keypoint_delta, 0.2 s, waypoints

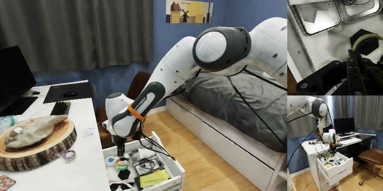R -119 603 599, 3 100 -2, 9 -2 -100, 5. Camera 531, -1 40 92, 100 2 0

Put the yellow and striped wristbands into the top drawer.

R494534505494500499493501508
